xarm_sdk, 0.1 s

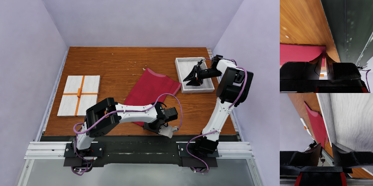R 408 -292 69, 23 73 -64, -20 -61 -77, 40. L 126 -30 19, 0 1 -100, -93 37 0, 12. Camera -118 20 844, 49 -1 -87, 0 -100 2
right.set_servo_cartesian([407.8, -291.6, 69.2, -130.0, 0.4, -18.1])
right.set_gripper_position(397)
left.set_servo_cartesian([126.0, -30.3, 18.8, -179.9, 0.4, -112.0])
left.set_gripper_position(114)

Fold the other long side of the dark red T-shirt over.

right.set_servo_cartesian([399.6, -307.9, 100.3, -131.4, -0.1, -17.4])
right.set_gripper_position(396)
left.set_servo_cartesian([147.5, -22.7, 98.6, -174.1, -5.6, -115.6])
left.set_gripper_position(0)
